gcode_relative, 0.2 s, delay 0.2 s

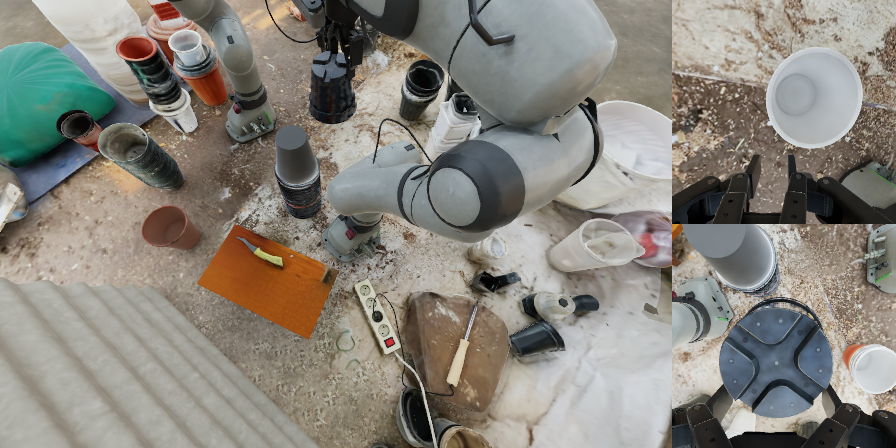R 111 -82 438, 0 0 -100, 24 97 0, 88. L 320 247 212, -19 -7 -98, -91 -37 20, 30. Camera -281 -524 863, 23 28 -93, 76 -64 0

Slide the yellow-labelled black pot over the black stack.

T1 G91 G1 X-46.7 Y-10.3 Z25.1 A0.0 B0.0 C0.0 S73.3
T2 G91 G1 X-26.5 Y46.8 Z11.2 A0.3 B-0.4 C7.7 S53.3
